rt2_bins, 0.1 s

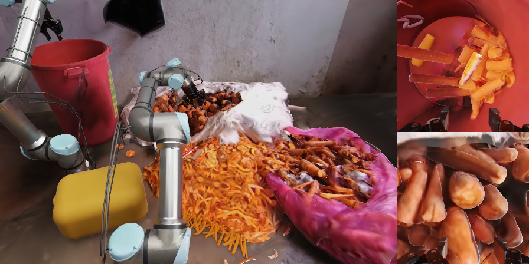R 741 172 221, 40 -27 -88, 51 -73 45, 64. L 180 666 614, 20 20 -96, -71 71 0, 56. Camera -88 -784 982, 52 61 -61, 76 -65 0

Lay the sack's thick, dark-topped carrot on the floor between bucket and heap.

0 127 129 127 128 128 128 69 128 128 128 128 128 128 92
